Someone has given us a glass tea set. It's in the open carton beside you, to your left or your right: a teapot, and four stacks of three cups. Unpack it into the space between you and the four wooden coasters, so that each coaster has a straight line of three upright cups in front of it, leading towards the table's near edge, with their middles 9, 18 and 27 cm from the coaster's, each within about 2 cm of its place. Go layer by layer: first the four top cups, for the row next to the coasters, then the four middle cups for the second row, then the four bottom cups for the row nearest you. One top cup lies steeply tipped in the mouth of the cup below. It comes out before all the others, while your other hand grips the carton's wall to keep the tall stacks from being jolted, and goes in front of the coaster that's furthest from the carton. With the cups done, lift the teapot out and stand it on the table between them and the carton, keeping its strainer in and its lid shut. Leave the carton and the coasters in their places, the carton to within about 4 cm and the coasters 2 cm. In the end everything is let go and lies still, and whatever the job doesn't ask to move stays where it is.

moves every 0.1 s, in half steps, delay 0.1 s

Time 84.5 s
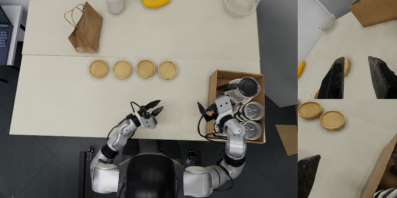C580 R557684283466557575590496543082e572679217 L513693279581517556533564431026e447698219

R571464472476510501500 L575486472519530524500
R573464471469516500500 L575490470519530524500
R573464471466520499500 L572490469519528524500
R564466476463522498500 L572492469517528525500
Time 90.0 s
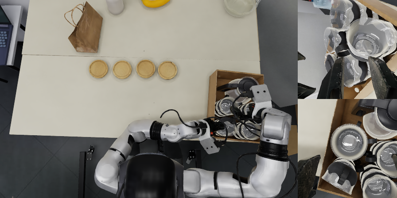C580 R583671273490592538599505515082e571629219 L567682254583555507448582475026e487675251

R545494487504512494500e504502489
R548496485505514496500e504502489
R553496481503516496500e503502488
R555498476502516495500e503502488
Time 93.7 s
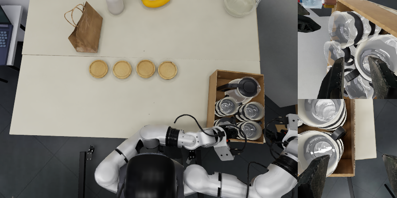C580 R615685250502594534599503488057e576638212 L578684249576564510438577483026e498666246

R502528499501504502488 L499506503
R502534499501502502488 L498504505
R500540500501500502488 L499502503
R500540500501500502488
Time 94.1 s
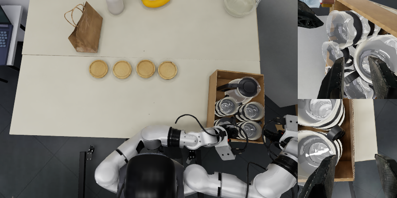C580 R615689250502594534599503486040e576638212 L578685249575565510437576483026e499665245

R500530500500500500488 L499502503
R501526502500500500488
R500524500500500500488
R500522500500502500491
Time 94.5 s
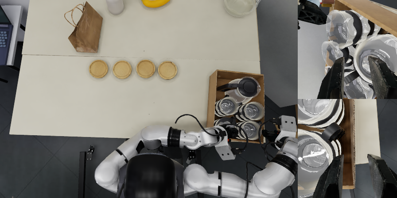C580 R615695250501594534599504487022e577639213 L578685249575565510437576483026e499665245

R502516499500502500495
R500516500
R502518499
R504514498
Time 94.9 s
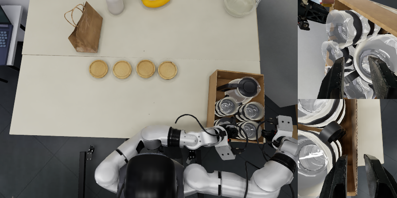C580 R615698250501594534599504487016e577639214 L578685249575565510437576483026e499665245

R504510498
R503506496
R503504496500502500494
R503504496500502500494
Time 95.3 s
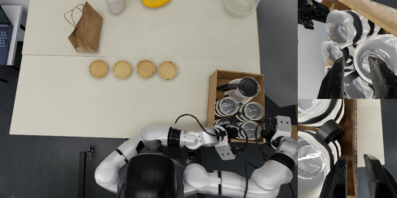C580 R615699250501594535599504487015e577640215 L578685249575565511437576483026e499665245

R503502496500502500492
R504502498500502500493
R505502497499502498495
R509502496
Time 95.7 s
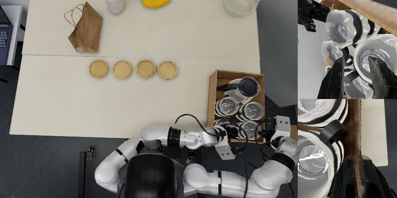C580 R614700251499594535599506487003e577640215 L578685249575565511437576483026e499665245

R509502496
R509502496
R509500496498502496504
R509500496
R511502495
R509500496
R509500496
R509502496
R510500497
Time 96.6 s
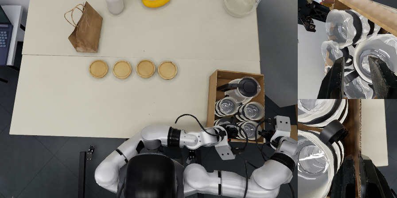C580 R614700251499594535599506487003e577640215 L578685249575565511437576483026e499665245

R509500496
R509500496 L509512505498502501494
R509502496 L520524508496504502494
R509500496 L523528511
R509500496 L523524507
R509500496 L520520508
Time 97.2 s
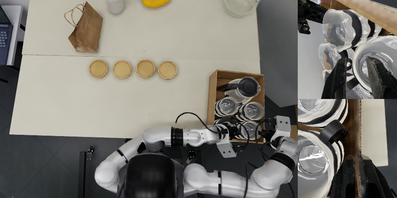C580 R614700251498594535599506487003e577640215 L581689251575566509436575483021e501664243

R509502496 L516518510
R509500496 L512512507
R509500496 L506510508
R509502496 L504506503499500498494
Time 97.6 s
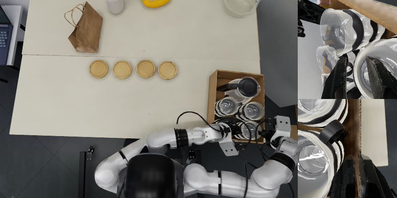C580 R614700251498594535599506487003e577640215 L584691251575566508436575483021e504661240

R509500496 L501502502499500498494
R509500496 L501500497500500500490
R509502496 L500500500501500502491
R509500496 L500500500501500502493
